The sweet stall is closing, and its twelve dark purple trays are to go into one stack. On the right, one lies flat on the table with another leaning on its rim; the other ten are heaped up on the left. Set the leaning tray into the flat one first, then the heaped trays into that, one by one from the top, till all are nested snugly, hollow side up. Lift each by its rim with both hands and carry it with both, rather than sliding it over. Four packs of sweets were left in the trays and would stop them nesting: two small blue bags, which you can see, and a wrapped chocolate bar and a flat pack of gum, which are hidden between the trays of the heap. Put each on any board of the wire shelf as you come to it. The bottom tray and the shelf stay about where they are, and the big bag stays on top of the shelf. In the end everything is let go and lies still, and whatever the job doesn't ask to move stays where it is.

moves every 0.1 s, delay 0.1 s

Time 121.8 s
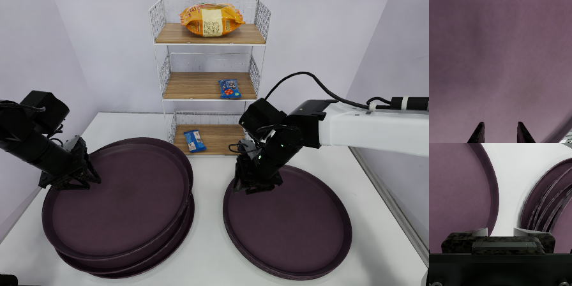C541 R515613332458591503411460480037 L425609333534592519587462530030

R457488542511512513500 L509491492509515488500
R448485542511511514500 L497492493511513488500
R441485540511510514500 L490493494512511488500
R439486535509510514500 L486492495515511489500
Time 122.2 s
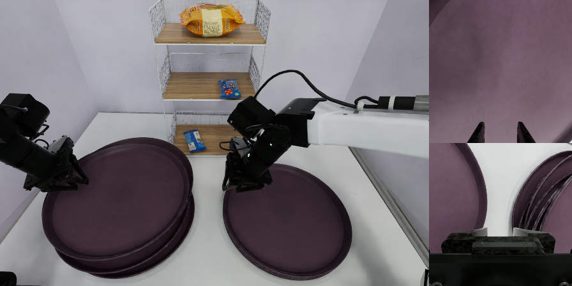C541 R509612333457590505411459483037 L417609332533592523588461528030

R441487533508511513500 L488491497517513490500
R442487534507511514500 L489491498519513490500
R443488535507511514500 L492490500520513491500
R447490534506511514500 L499490501521513491500
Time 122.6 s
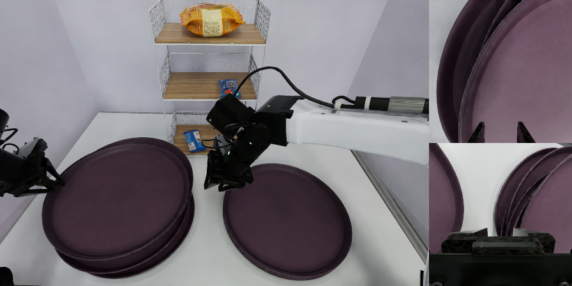C541 R498610332455589504411456484037 L403610331531590531587460529030

R450491534506511513500 L502489504521513492500
R456496533505510513500 L505489507522512492500
R460500533506510513500 L505489510524512493500
R466507534506509513500 L508492512525511493500
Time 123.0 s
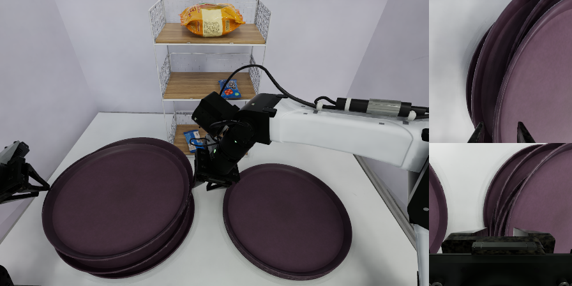C541 R492610332455589504411455488037 L396611328530588538587459527030

R468510535507509513500 L510494513526511494500
R468508535508508514500 L515492515524512494500
R469509535509508514500 L518492516521512494500
R470511534509507513500 L520492518519513494500
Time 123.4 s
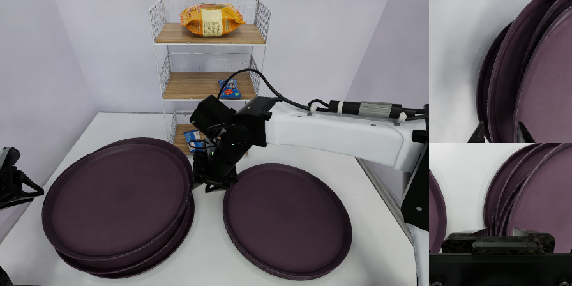C541 R491612332455589503411456490037 L392613327529584545587457525030

R470512534509507513500 L521495516517512494500
R469510534509507514500 L521496515516512494500
R470509534509507513500 L521493514515512494500
R469509533508507513500 L520493514515512494500
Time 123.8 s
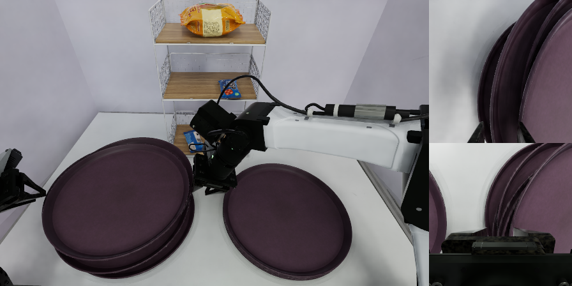C541 R491614332455589503411455490037 L392616328528584547587457523030

R468509533509507513500 L520494514515512493500
R468509532509507513500 L521495513514512493500
R469508532508507513500 L521493512514511493500
R470506532508507513500 L521490513514511493500
